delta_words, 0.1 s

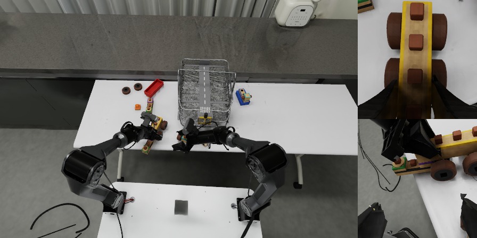R -13 826 392, -85 52 13, 30 25 92, 80. L -143 862 454, 19 87 46, 92 0 -38, 31. Camera 938, -1 85 53, 100 1 0

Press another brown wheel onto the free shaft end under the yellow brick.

R right 0 tipaway 0 L right 1 down 4 near 1 tipaway 0 close 14
